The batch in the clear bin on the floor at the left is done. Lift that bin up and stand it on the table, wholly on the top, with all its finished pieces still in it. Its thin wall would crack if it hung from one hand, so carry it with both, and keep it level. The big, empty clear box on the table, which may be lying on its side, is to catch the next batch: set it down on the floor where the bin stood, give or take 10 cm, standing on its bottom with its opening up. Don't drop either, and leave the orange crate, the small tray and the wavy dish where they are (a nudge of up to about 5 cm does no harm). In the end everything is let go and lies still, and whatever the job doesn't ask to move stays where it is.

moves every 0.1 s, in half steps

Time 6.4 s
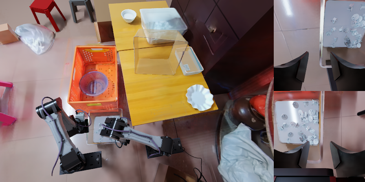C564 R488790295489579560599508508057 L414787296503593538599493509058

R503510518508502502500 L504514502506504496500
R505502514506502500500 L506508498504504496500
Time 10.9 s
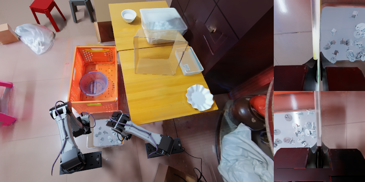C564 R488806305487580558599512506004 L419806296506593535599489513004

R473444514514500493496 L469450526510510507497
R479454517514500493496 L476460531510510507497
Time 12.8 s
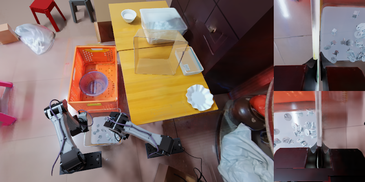C564 R485799307489577563599510506005 L416800300506592540599489510004

L500504498
R496488498 L494488496
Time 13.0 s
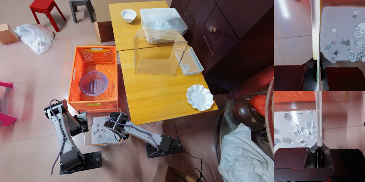C564 R485799307489577563599510506006 L416800300506592540599490510004

R492472496 L490472495
R480444495 L479444491
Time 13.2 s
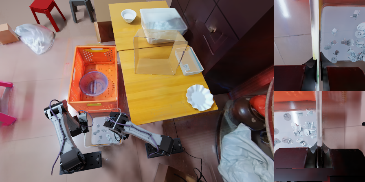C564 R486797306490577562599507507006 L416799298506592539599489510005

R468422498500498502495 L466416496
R452392501500500506495 L450382503500500504496
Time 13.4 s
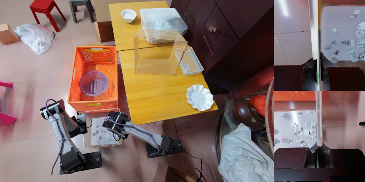C564 R484791306489578562599506509006 L415792297505592539599489511005

R448376501500500506495 L444364505
R444358497 L440346502500500502496
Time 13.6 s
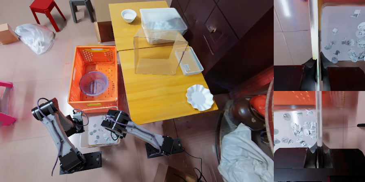C564 R480780307489577563599506510006 L411781297504592540599490512006

R441350491500500506495 L440340496
R445346491 L444334495498500500495
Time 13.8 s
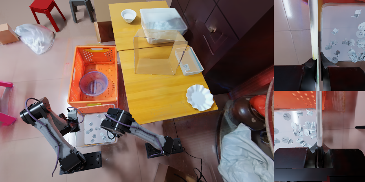C564 R475766307487576564599507512006 L406768297503591541599491513006

R452346495496500504495 L452332495
R462346502494502504495 L462332500496500496495
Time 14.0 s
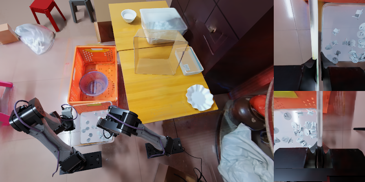C564 R471753308487575564599507513006 L402755297502591542599492514006

R468346508492502504495 L474332500494498494494
R477348515492500502495 L484332505494498494494
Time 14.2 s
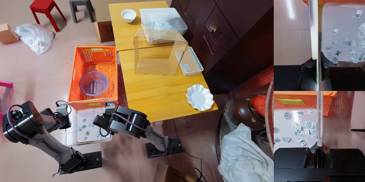C564 R469739309486575565599506514006 L399742298501591542599492514007

R481348525490500503495 L489330511492496494494
R480346537490500505495 L489324521492496494494
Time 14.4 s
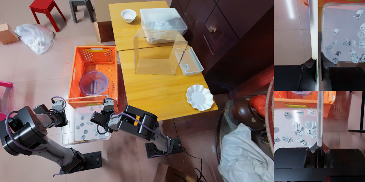C564 R468727310486575565599506515006 L398730300502591542599491514007

R479342545490498505495 L492320529492494494494
R485340549490500505495 L500316530494492494494
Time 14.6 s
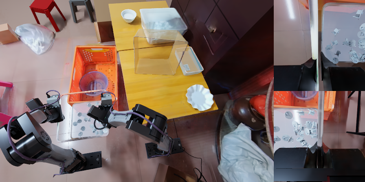C564 R466713314485575565599506516006 L397717304503591542599491514007

R491340551490500505495 L506316528492492496494
R507344550490498507495 L521316525492490496494
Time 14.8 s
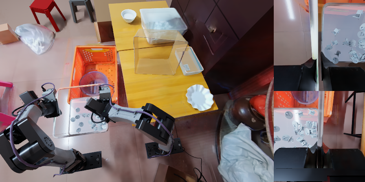C564 R466700318485575565598505517006 L397705308504590542599490513007

R521346551488498507495 L536316526492490498494
R551358553490498507495 L568324524492488498494
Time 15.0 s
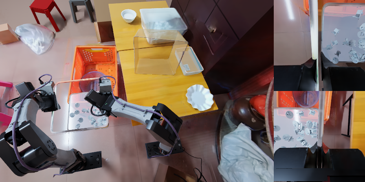C564 R469688323485575564598505517006 L400693313505591542599489513007

R571366556490498507495 L589334521492486500494
R603396552490498509495 L617360517492484502494
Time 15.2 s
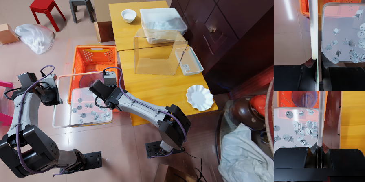C564 R477678327486576564598504517006 L408683317506591541599488512007

R617416551492496508495 L635380514494482502494
R631448546493496510495 L647410507494482504494
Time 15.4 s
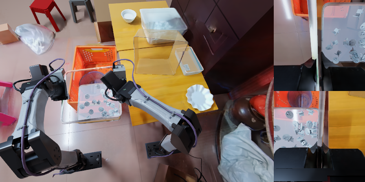C564 R490670331488577563599502517006 L420677321507591540599487511008

R633472542495494512495 L647430505496480506493
R631492540495494514495 L644446502496478506493
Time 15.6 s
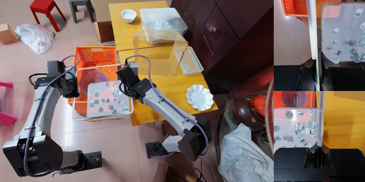C564 R504668333489578561599502516006 L435675323508592539599487510008

R627498545497492516495 L640454504498476508493
R623498549501492516495 L637454510500476508493
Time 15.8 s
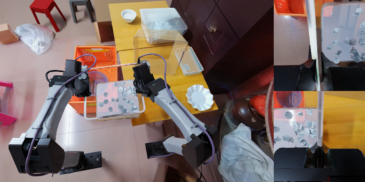C564 R518668335489580560599503514006 L449674324507592538599488510008

R623500551503490516495 L635460518500474508493
R623500553505488516495 L636470524500474508493
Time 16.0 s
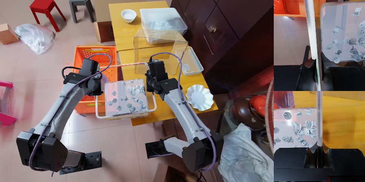C564 R532668337490580559599503512006 L462673326507592538599489509008

R623500555505486516495 L636474526500474508493
R624498557507484516495 L634474526500472508493
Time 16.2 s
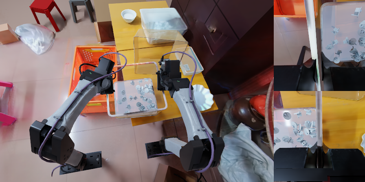C564 R546669340491581558599503511006 L477673329507592538599489509008

R622498559509482516495 L632474526500472508493
R614502563509480516495 L622480523500470508493
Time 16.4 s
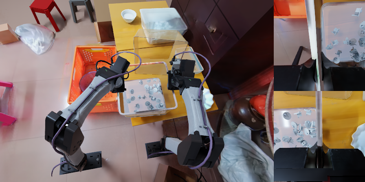C564 R560670341491581558599504509006 L490674331506593537599490508008

R606502566509480516495 L616482523502470506493
R576522560511480515495 L581504517504472506493
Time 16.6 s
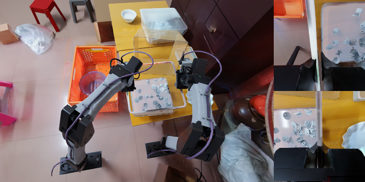C564 R571671344491582557599504510006 L501675333506593536599490510008

R547542551511482515495 L553524515504472506493
R511552543511484517495 L515534509504474506493
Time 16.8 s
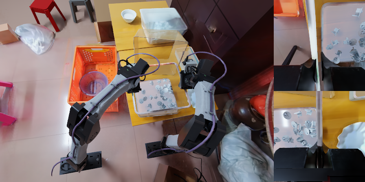C564 R576675344489583555599504513006 L506678333505594535599491511008

R493552545515486517495 L497532516508476508493
R487540545517490515495 L489524519510478505493
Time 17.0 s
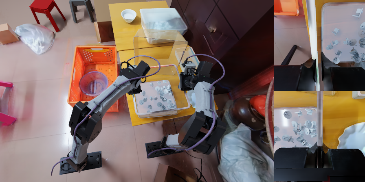C564 R576679344487583555599506514006 L507682332503594534599492513008

R487530545517492513495 L491518519510480503493
R489524547517492513495 L493514518510480503493
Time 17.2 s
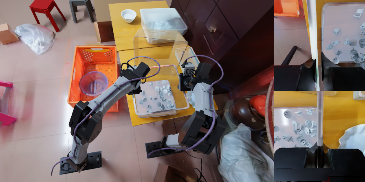C564 R576680345487581557599505515006 L507683333503593536599492513008

R488532541513494513495 L491518513506480504493
R486530535511494513495 L490516509504482502493
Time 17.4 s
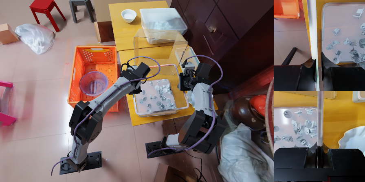C564 R576681346487580558599505516006 L507684334502592538599492513008

R486526531509494514495 L490512505502482502493
R486524527507494512495 L490510501500482502493
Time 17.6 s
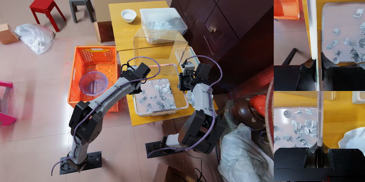C564 R576681346486579559599505516006 L507684335502592539599492514008

R485524525505494512495 L490510499498484502493
R485524525505494512495 L490510499498484502493
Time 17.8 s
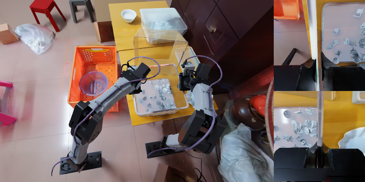C564 R576681346486579559599505516006 L507684335502592540599492514008

R485522525505494512495 L490510499498484502493
R485520523505496512495 L490510499498484502493
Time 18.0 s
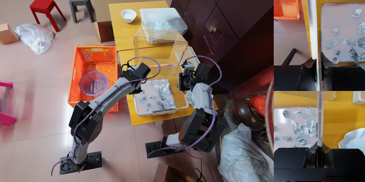C564 R577683347485580559599506516007 L507684335502592540599492514007

R485512519505496510494 L488510497498484502494
R485502515505496510494 L486510495496486502495
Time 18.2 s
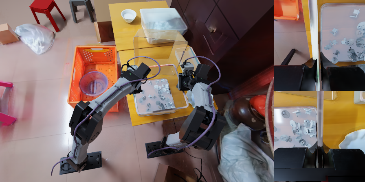C564 R577684348485580559598506516007 L507684335502591541598491515005

R485498511505496510493 L486510495496488502495
R485498511505496510493 L486510495496488504500
R485498511505496510493 L486510495496488504496
R485498511504496508493 L486510495496488502496
R485498511504496508493 L486510495496488502496
R485498511505496510493 L486510495496488504496
R485498511505496510493 L486510495496488504496
R485498511505496510493 L486510495496488504496
R485498511504496508493 L486510495496488504496
R490498507502498506514 L490506497498492502514
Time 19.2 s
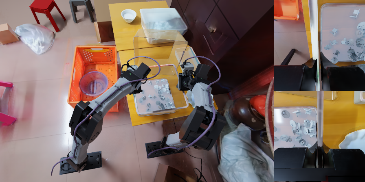C564 R577684348485580559598506517008 L507684335502591541598491515006

R496500504502500502509 L496504498498496500511
R496500502500502504530 L496502498498496500532
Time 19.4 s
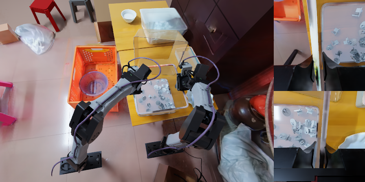C564 R576685348483580558597503523021 L507685335500591541599495512020

R502496502500512508522 L500496500498490494523
R504494502499516512514 L502494500495488490515
